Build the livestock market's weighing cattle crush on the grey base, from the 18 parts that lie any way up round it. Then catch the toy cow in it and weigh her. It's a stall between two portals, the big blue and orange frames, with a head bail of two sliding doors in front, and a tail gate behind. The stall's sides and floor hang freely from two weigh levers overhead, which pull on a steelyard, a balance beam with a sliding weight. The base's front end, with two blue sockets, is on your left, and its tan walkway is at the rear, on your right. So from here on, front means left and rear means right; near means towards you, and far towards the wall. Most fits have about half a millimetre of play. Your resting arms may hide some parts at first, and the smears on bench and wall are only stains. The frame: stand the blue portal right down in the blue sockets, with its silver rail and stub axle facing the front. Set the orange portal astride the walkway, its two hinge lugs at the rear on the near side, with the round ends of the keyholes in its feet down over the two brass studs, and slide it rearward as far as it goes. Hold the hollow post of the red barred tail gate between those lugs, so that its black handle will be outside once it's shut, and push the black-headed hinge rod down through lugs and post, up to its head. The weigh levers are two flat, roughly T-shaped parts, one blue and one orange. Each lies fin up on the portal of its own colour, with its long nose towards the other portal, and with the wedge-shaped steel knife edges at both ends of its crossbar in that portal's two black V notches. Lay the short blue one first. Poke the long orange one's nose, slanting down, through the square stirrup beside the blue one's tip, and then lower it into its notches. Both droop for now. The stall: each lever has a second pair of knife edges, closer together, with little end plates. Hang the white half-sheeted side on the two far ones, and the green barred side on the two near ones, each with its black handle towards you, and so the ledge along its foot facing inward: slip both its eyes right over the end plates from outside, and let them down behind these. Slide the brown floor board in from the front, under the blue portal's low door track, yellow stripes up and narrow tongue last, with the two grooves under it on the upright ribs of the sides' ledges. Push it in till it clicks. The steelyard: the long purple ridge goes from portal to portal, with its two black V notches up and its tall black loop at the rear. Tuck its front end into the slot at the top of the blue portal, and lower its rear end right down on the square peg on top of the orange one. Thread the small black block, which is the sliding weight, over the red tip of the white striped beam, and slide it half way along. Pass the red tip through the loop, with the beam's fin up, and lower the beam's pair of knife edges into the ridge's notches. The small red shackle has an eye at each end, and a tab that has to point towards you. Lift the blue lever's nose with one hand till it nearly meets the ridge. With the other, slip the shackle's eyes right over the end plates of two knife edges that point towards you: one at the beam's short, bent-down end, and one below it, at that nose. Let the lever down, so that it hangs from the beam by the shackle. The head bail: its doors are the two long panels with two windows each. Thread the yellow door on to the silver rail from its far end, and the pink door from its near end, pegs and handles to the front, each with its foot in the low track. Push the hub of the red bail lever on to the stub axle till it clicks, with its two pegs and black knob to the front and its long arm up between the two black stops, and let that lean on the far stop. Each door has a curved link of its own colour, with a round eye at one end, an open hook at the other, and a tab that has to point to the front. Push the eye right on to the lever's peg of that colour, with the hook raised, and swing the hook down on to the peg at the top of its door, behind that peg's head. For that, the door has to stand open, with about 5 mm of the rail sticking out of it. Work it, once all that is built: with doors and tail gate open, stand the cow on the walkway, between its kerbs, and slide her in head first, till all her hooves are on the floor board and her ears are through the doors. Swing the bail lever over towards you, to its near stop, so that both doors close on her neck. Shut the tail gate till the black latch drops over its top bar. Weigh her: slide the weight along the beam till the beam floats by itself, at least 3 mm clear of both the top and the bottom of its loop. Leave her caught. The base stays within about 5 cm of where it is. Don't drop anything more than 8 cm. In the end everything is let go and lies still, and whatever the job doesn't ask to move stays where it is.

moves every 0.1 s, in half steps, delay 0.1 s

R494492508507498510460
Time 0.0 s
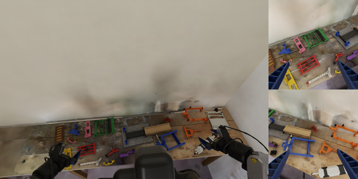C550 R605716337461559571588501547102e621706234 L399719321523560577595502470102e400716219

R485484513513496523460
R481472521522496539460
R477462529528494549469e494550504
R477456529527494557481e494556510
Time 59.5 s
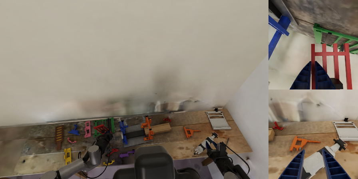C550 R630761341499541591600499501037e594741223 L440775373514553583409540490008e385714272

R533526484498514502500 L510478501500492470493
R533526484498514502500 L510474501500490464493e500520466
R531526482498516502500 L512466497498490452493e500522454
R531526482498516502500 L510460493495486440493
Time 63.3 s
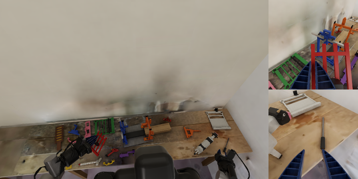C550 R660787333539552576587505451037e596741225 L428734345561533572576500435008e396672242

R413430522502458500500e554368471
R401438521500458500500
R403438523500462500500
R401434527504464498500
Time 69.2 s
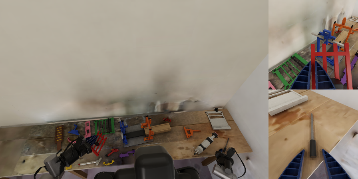C550 R673800336553554565577500436037e594755239 L428734345561533572576500435008e396672242

hold
hold
R498502502500498500463
R498502502500498500463
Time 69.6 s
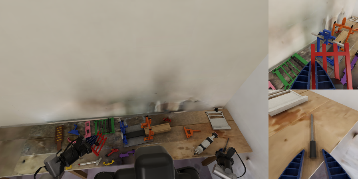C550 R673800337553554565577500437030e594755239 L428734345561533572576500435008e396672242

R500502498500500502478
R500502498500500502487
R500502498500500500487
R500502498500500500487
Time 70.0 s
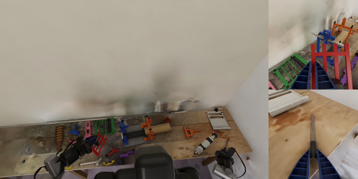C550 R673800337553554566578501437014e595755239 L428734345561533572576500435008e396672242

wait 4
R500482500
R500464500
R498444510
R495434518
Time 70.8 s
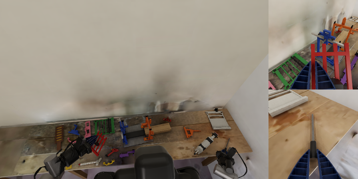C550 R673797336553555565577501436014e596754238 L428734345561533572576500435008e396672242

R487416527
R478400535e534476504
R456384546e540476508
R435382549500496494490
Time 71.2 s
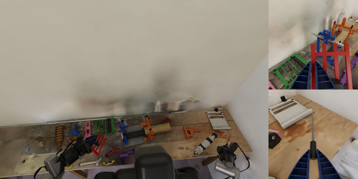C550 R669782340553556564577502436014e600751239 L428734345561533572576500435008e396672242

R425400548513494511490
R424418546525492525490
R434440531528492539490
R434448529534490550490e507484486
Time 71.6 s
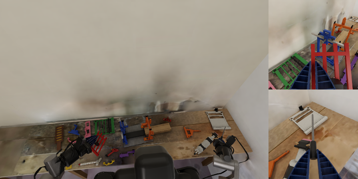C550 R653766348542556572578519440014e605749241 L428734345561533572576500435008e396672242

R439454523531492556490e509482486
R437462519523490555490
R429462522517488557490
R421462524513486561490
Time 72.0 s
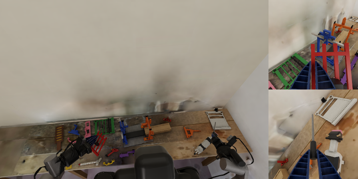C550 R637758353511553584564561453014e606747240 L428734345561533572576500435008e396672242

R413460524507482560490
R407462523501480560490
R397460527491480558490e540476536
R389460526485478557490e546470542
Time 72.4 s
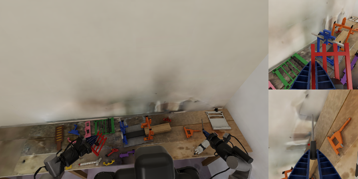C550 R617751358476548584533586461014e611745246 L428734345561533572576500435008e396672242

R381460524474476549490
R377460524466476546490
R373454522460480536490
R375454520453484528490 L500500502
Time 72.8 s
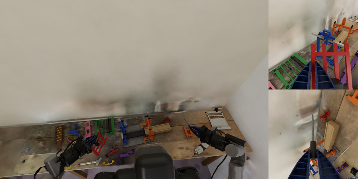C550 R592743362445550567506583444014e621736259 L428734345561533572576500435008e396672242

R373450516447488517490
R379452514443496511490
R393456511448504501490
R409462509450510495490
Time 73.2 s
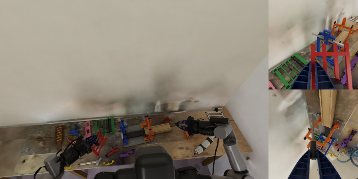C550 R567734365434563541497553415014e630715277 L428734345561533572576500435008e396672242

R428470506458512492490
R446476505466514490490
R460482502472516491490
R476488505477518487490
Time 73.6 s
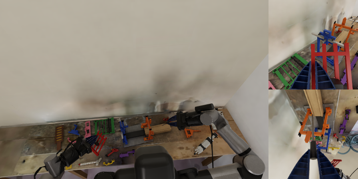C550 R551727365438574526489525404014e626683289 L428734345561533572576500435008e396673242

R478502503475520485490e423388518
R472496501477520489490
R464490498475524489490
R456486498473528489490
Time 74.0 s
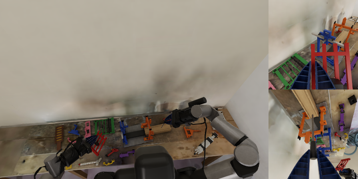C550 R545725365448583520475507403014e611657291 L428734345561533572576500435008e396673242

R430494489484514491490
R407502481e463480520
R427524474e489500517
R453538476
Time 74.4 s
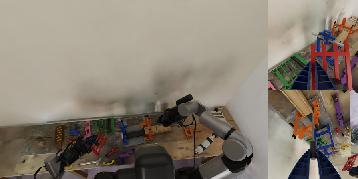C550 R531724364453587517465499406014e600649295 L428734345561533572576500435008e396673242

R481528485
R492510492
R496500498
hold
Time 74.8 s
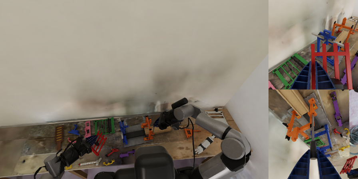C550 R527728361453587516466499406014e599650296 L428734345561533572576500435008e396673242

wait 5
R506496498508492498490
R514492499516486499490
R516494499528474499490
R514498497536462496490
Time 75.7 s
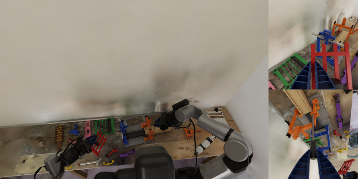C550 R529727361453586520475509404014e603651294 L428734345561533572576500435008e396673242

R516500493540456494490
R520500493544456492490e567560477
R524500491544458492490
R525498489545456490490
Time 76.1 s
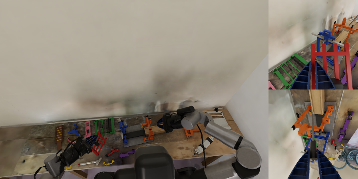C550 R534728361451581532507540409014e614661290 L428734345561533572576500435008e396673242

R522500491536464492490
R516498491528472495490
R518498493530472494490
R520496493534470492490
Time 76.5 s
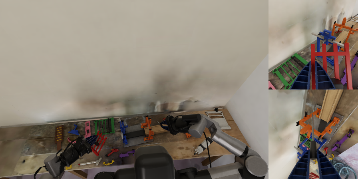C550 R540728360448576540533561428014e626682287 L428734345561533572576500435008e396673242

R528498491541464488490
R536500492545460484490
R540502492545462484490
R542502494547464484490
